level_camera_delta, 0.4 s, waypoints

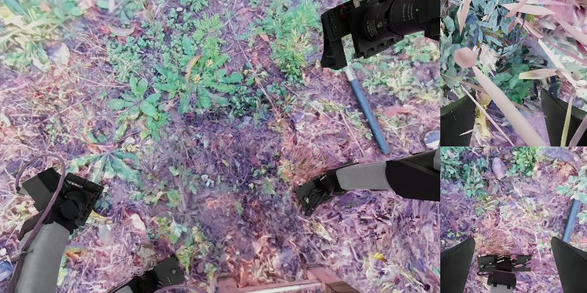R 250 457 279, -21 89 40, 90 1 44, 87. L -398 736 -38, -38 91 14, 42 3 91, 69. Camera 940, -1 99 17, 100 1 0

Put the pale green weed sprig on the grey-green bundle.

R500500500500500500500 L521423529505504502499
